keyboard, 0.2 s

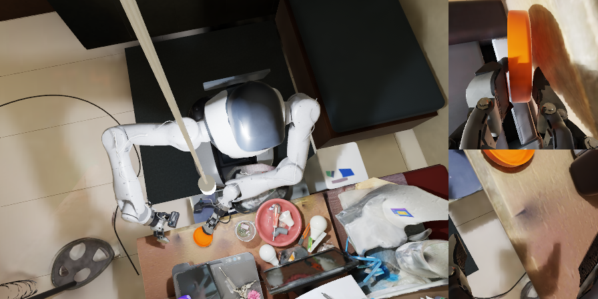R -257 1427 -29, 58 73 -37, -20 -31 -93, 120. L -87 1502 -32, -51 36 -78, 19 93 31, 20. Camera 1550, 0 97 26, 100 0 0

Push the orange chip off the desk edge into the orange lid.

L> f1 z24
